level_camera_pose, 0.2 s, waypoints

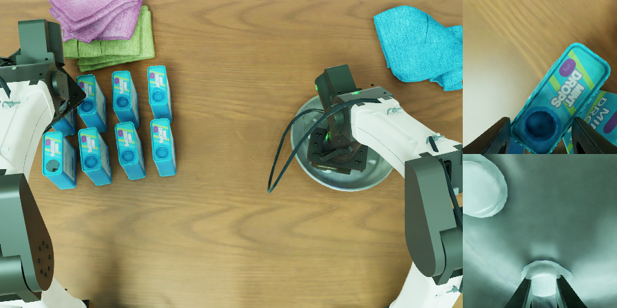R 208 897 292, 1 100 -2, 98 -1 -19, 16. L -304 811 370, -30 91 29, 71 1 70, 43. Camera 915, 2 94 33, 100 -2 0
R552724323501600498598499481016 L424703342470591529571501570043

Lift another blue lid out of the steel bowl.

R549717325495600508598506483007 L424702342471591529571501570043
